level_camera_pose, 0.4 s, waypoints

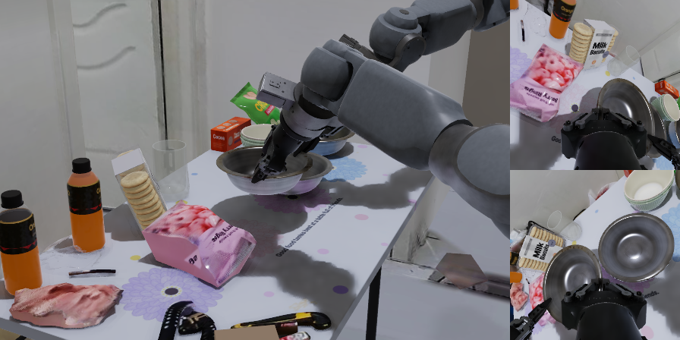R 86 458 1249, -59 81 1, 68 50 54, 8. L -1 457 1115, -40 75 53, 18 -50 85, 7. Camera 575, 0 37 93, 100 0 0
R522615562441581501568550554008 L500614529460575553518450585007

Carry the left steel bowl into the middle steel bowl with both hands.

R534614597440580502568549554000 L512615562460574554519448584000
